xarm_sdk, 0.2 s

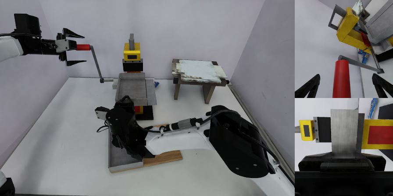R 348 87 185, 100 3 -4, -4 -2 -100, 41. L 521 288 326, 49 -83 -26, -51 -3 -86, 94. Camera -85 3 589, 75 0 -66, 1 -100 1
right.set_servo_cartesian([348.2, 87.1, 184.9, -92.4, -1.1, -88.2])
right.set_gripper_position(362)
left.set_servo_cartesian([521.3, 287.8, 326.4, -107.0, -25.7, -141.7])
left.set_gripper_position(841)

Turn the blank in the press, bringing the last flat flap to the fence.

right.set_servo_cartesian([327.6, 83.4, 211.9, -92.3, 0.0, -88.2])
right.set_gripper_position(324)
left.set_servo_cartesian([506.7, 318.0, 329.3, -107.5, -26.2, -141.2])
left.set_gripper_position(847)
